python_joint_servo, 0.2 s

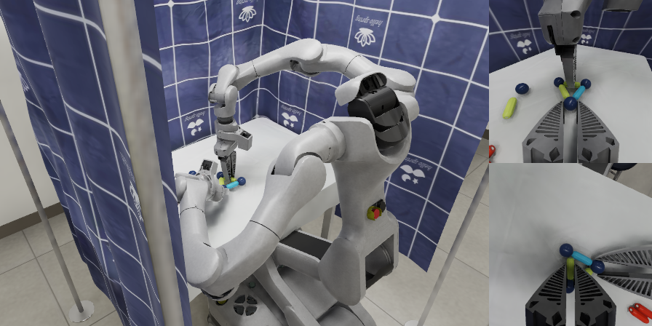R joints 36 1 -123 -63 3 55 56, 457 58 32, -4 -1 -100, -39 92 0, 16. L joints 97 59 -15 -134 -38 40 -37, 420 127 26, 41 -67 -62, -85 -52 0, 31. Camera -465 763 889, 63 -53 -56, -65 -76 0
right.servo_j([0.622, 0.014, -2.149, -1.105, 0.054, 0.961, 0.975])
right.gripper.move(0.016)
left.servo_j([1.697, 1.038, -0.259, -2.339, -0.666, 0.705, -0.645])
left.gripper.move(0.031)

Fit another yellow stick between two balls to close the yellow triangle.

right.servo_j([0.625, 0.015, -2.152, -1.103, 0.059, 0.956, 0.978])
right.gripper.move(0.000)
left.gripper.move(0.024)
